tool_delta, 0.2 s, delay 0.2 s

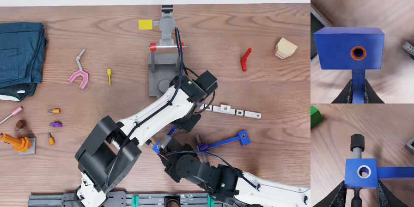R 24 813 129, -62 61 49, 62 0 78, 31. L 73 812 223, -1 100 -2, 79 -1 -62, 10. Camera 891, 0 94 33, 100 0 0

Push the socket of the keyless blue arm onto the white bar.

R500500500500500500492 L499501502500500500490
